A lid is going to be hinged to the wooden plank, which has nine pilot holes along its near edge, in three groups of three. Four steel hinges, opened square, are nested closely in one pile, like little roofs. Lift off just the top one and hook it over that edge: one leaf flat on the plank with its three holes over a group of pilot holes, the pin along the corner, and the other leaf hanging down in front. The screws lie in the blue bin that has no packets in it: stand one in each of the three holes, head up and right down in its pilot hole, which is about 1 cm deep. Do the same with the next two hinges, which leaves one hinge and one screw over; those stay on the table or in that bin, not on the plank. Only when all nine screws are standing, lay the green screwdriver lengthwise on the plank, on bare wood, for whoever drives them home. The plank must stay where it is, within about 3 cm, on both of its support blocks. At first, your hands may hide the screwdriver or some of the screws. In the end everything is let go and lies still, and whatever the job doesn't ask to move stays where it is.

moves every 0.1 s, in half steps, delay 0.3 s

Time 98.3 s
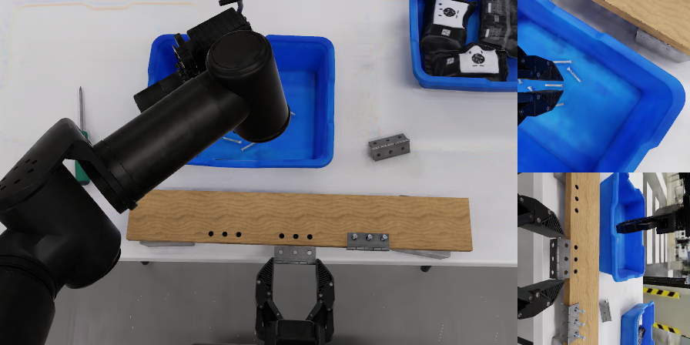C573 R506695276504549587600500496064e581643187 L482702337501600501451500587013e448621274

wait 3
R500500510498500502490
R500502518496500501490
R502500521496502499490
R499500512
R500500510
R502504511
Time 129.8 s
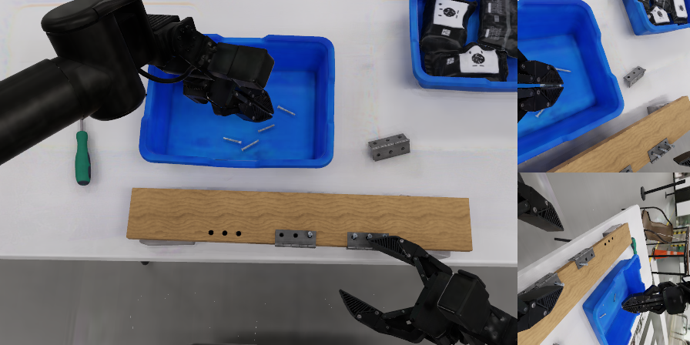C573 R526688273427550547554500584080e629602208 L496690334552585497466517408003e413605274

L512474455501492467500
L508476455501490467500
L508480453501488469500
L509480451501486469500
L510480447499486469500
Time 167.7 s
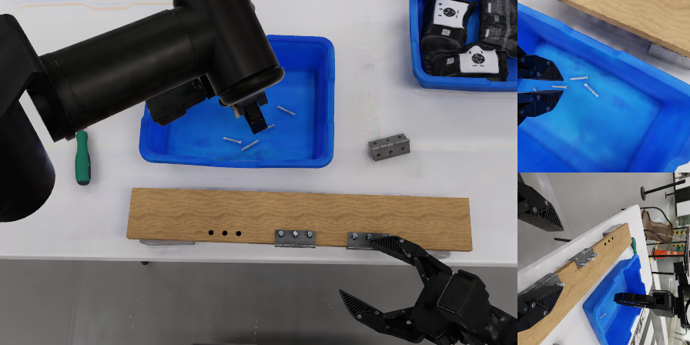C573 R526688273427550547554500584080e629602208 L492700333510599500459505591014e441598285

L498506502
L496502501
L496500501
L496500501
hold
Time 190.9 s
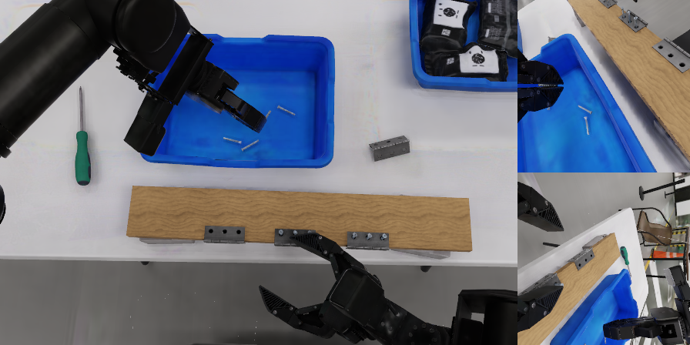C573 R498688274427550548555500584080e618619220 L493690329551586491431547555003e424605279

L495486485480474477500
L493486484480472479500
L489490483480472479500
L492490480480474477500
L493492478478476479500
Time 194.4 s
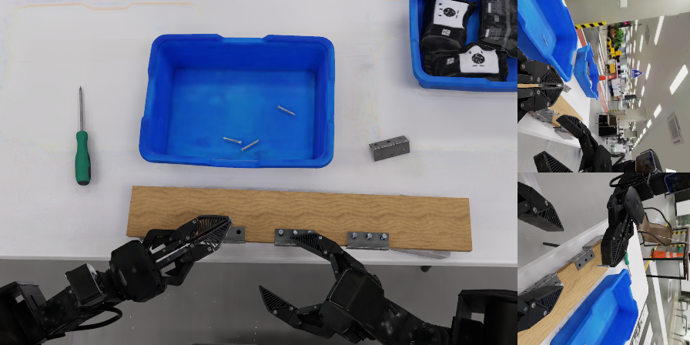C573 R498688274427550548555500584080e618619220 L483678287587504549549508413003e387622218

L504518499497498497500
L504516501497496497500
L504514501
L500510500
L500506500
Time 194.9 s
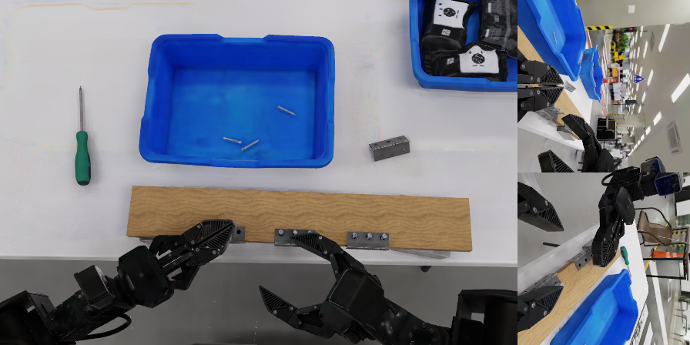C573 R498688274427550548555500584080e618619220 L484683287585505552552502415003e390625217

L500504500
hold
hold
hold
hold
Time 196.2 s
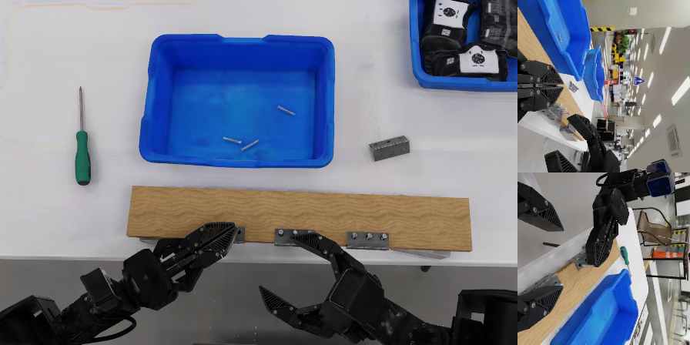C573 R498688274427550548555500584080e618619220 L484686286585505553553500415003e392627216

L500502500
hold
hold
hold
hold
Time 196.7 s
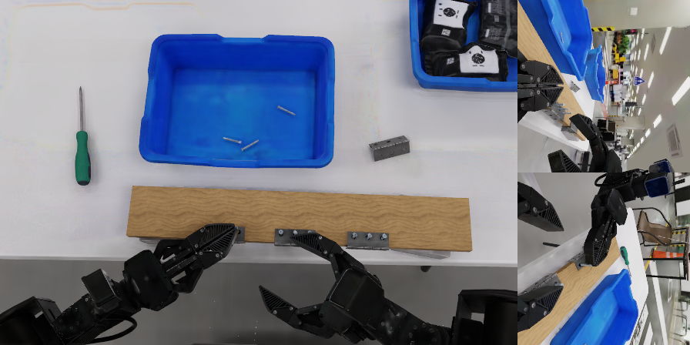C573 R498688274427550548555500584080e618619220 L484687286585505553553500415003e393628216

hold
L500502500
hold
L498504500
hold
L500504500
hold
L500504500
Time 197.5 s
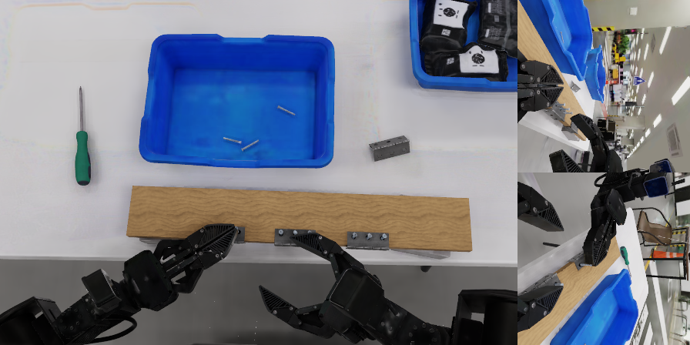C573 R498688274427550548555500584080e618619220 L484688286585505553553500415003e393629216

L498504500
L498504502
L498506502
L500506502
L500504500
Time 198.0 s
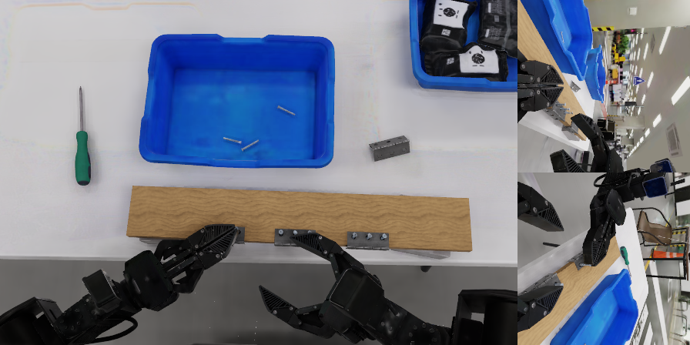C573 R498688274427550548555500584080e618619220 L484688286585505553553500415003e394629216

L500504500
L500506502
L500508502
L500506502
L500506500
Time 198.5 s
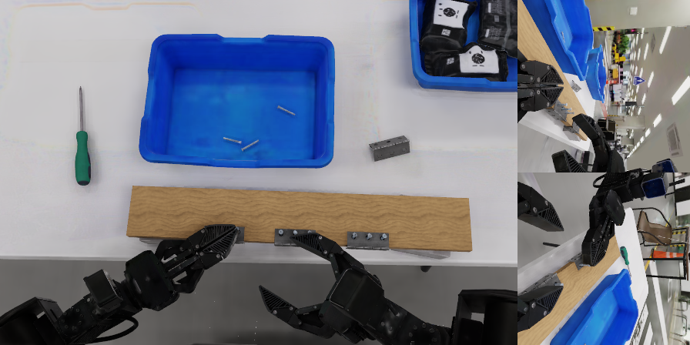C573 R498688274427550548555500584080e618619220 L484689286585505553553500415003e394630216

L500508500
L500510500
L500506502
hold
hold
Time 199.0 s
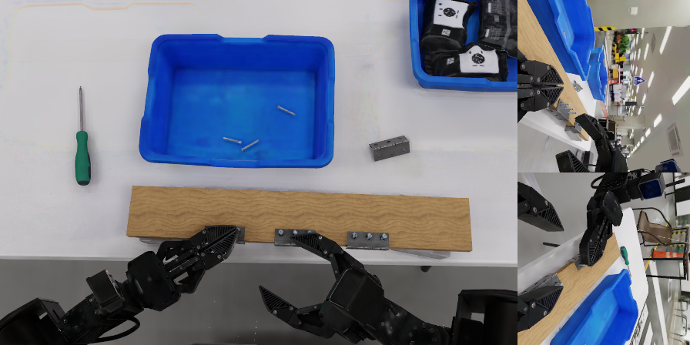C573 R498688274427550548555500584080e618619220 L484691286585505553553500415003e395631216

hold
hold
L498500500498500500514
L498500500498500500511
L500500500500500500509
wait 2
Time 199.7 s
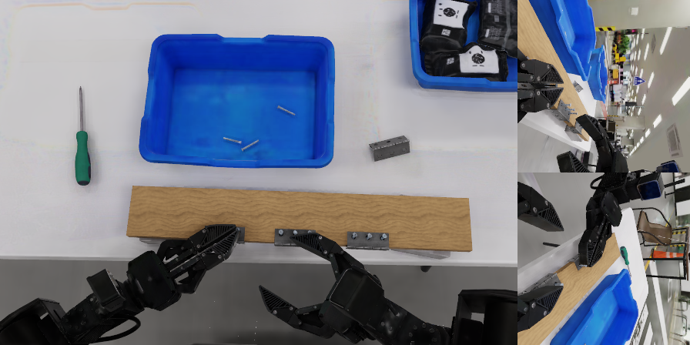C573 R498688274427550548555500584080e618619220 L484691286585505553553500415008e396631217

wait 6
L493480496507506506500
L483458492516512512500
L482456506525514516500
L491464512529518519500
L496472520529518519500
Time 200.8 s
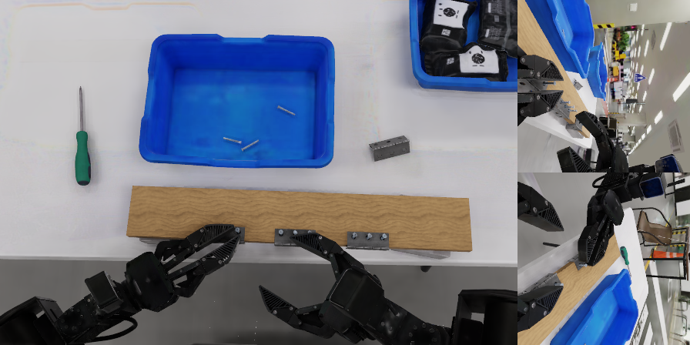C573 R498688274427550548555500584080e618619220 L483689285586506550550504413014e394629217

L495476523529518519500
L501482525529518519500
L500484527531518519500
L502488529529520517500
L501494531529520517500
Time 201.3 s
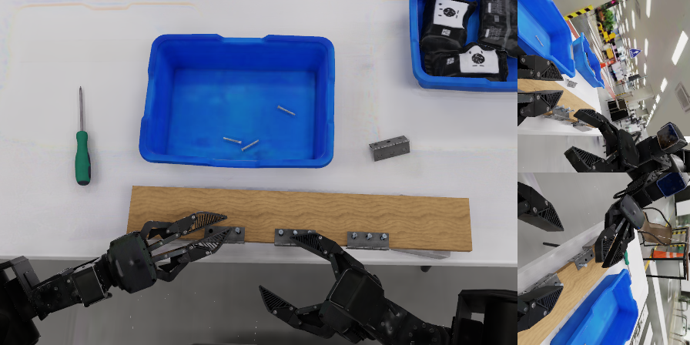C573 R498688274427550548555500584080e618619220 L482681288592509537532533411014e388622223

L505496532529518517500
L507496532529520517500
L507496532529520517500
L509498535529520517500
L509500533527522516500
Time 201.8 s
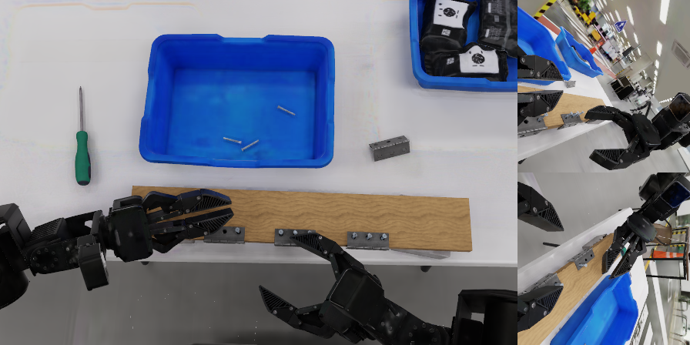C573 R498688274427550548555500584080e618619220 L483680294596517522508559420014e390622231

L509498535527522516500
L506498536527522518500
L508498537525524518500
L509498535525524518500
L509500535524524520500
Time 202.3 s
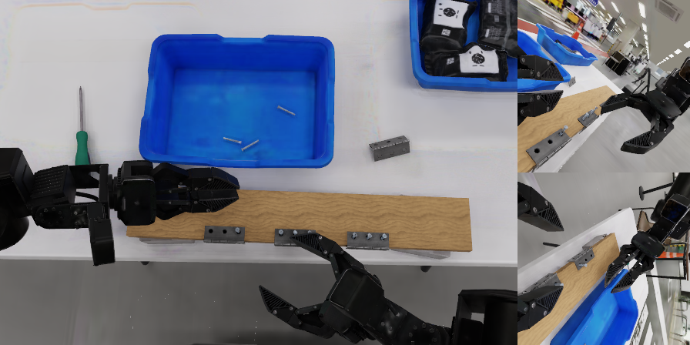C573 R498688274427550548555500584080e618619220 L485681301595529508482577438014e395623241

L507500532522524519500
L509498533522524519500
L507500532522524521500
L510498531522524521500
L510500531522524521500
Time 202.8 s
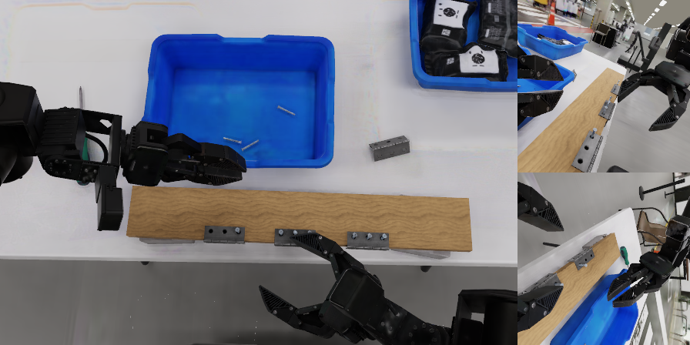C573 R498688274427550548555500584080e618619220 L487682308589545495457582462014e403620255

L508500528522524523500
L508498528522524523500
L508500528522524521500
L509502526522522521500
L509502524522522521500
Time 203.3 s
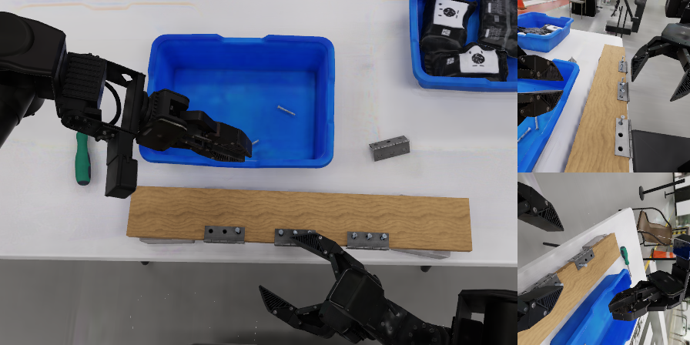C573 R498688274427550548555500584080e618619220 L489683316576564487435575490014e411615267

L509504523522524521500
L512502521522526521500e522462531
L508504520522526521500e520460529
L502508521523528524500
L505510515520528521500
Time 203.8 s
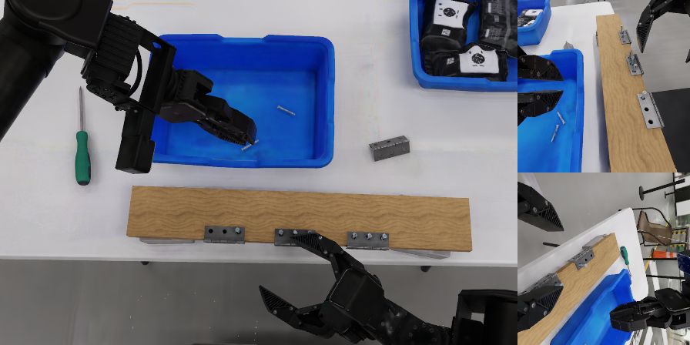C573 R498688274427550548555500584080e618619220 L490684322558580488422559519014e418609275

L508510512518528518500
L504514509518528520500
L505516507516530520500
L505518505514532521500e536466522
L501518504512532521500e540464521
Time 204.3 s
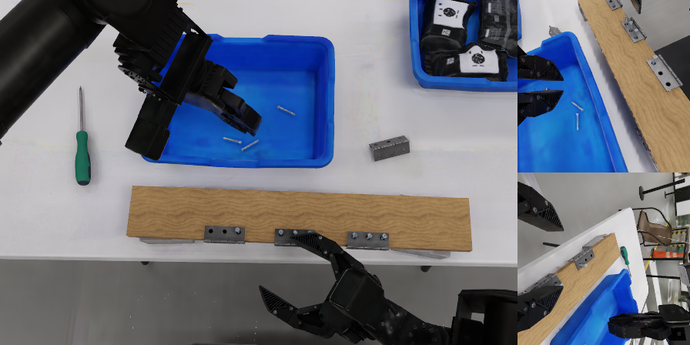C573 R498688274427550548555500584080e618619220 L490688327539592493420537548014e425601281

L492522507511532525500
L493526503509530524500
L497528497505528524500
L492528498504524521500
L494524499502518517500
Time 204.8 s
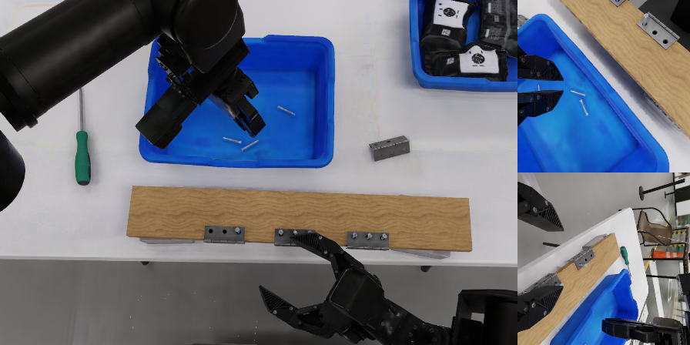C573 R498688274427550548555500584080e618619220 L490693329518598496432516572014e435596285

L496520499504512511500
L500516500503508507500e522490503
L498516500501508506500e522490503
L493512503502508509500
L496514499503506507500
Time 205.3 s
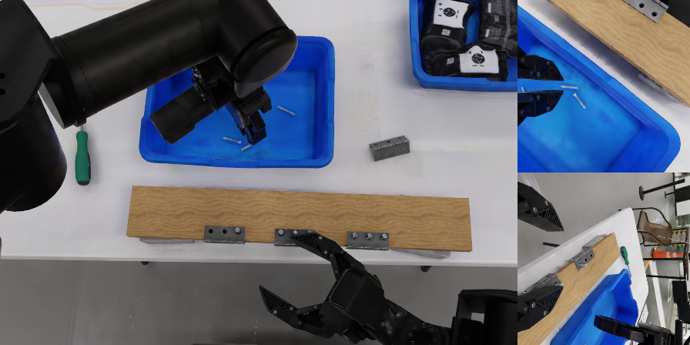C573 R498688274427550548555500584080e618619220 L490699328503600497444504583014e446595287

L500516498501506506500
L498512498
L500506498
hold
hold
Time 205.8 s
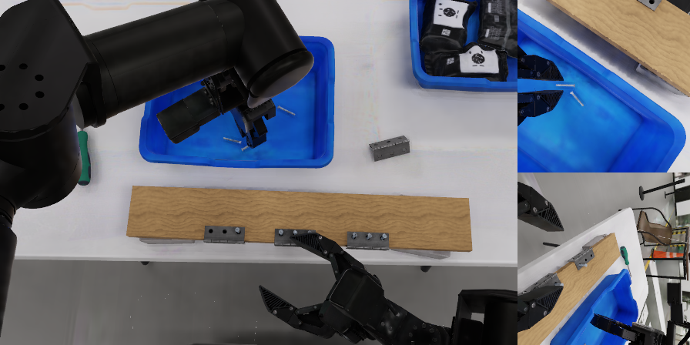C573 R498688274427550548555500584080e618619220 L489702328497600498449500586014e451594287

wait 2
L502508498
L502512498
L502512498
L502512500
L502514500
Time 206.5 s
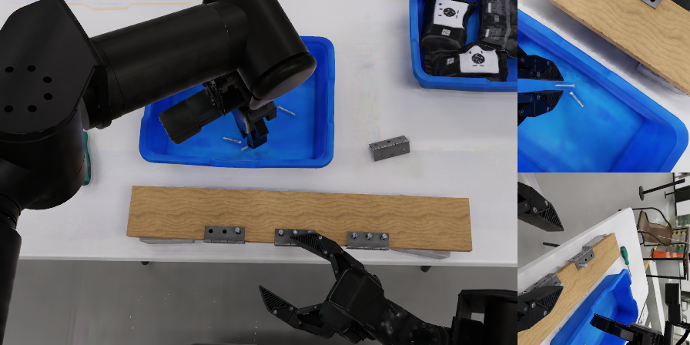C573 R498688274427550548555500584080e618619220 L489703328497600498449500586014e452595286

L500512500
L500512500
L500514500
L500514498
L495510497
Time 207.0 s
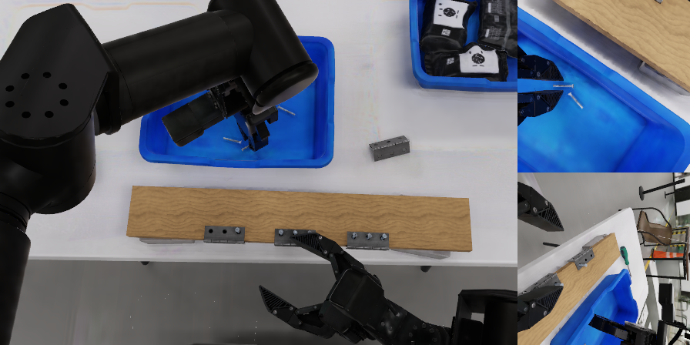C573 R498688274427550548555500584080e618619220 L489706329497600498449500586014e453596286

L491510494
L491508496
L491504494
L490500492
L489500494
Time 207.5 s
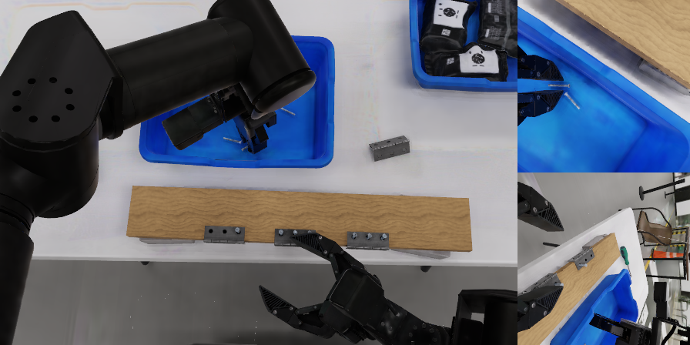C573 R498688274427550548555500584080e618619220 L489709328497600498449500586014e453598285

L491500494
L489500494
L491500494
L497500497
hold
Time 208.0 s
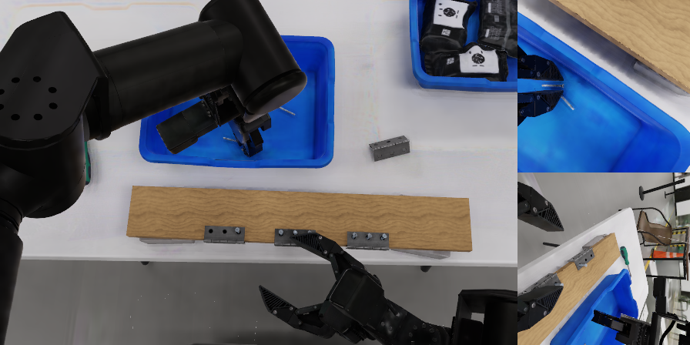C573 R498688274427550548555500584080e618619220 L487709327497600498450500586014e450598286

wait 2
L499502496500500500495
L497502495500500500495
L497502495
L498502500
L500504500
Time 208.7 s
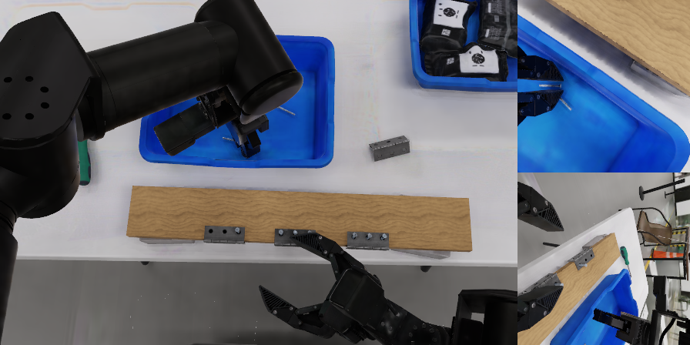C573 R498688274427550548555500584080e618619220 L486709326497600498450500586012e449598286

L500504500
L500506500
L500500500
hold
hold
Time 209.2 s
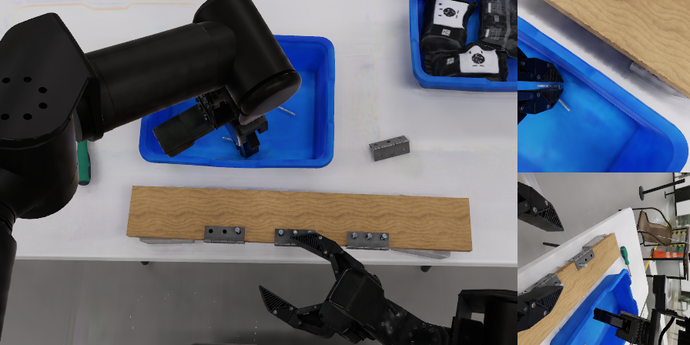C573 R498688274427550548555500584080e618619220 L486709326497600498449500586009e449598286

hold
L500500500500500500495
L500500500500500500495
L500500500500500500495
hold
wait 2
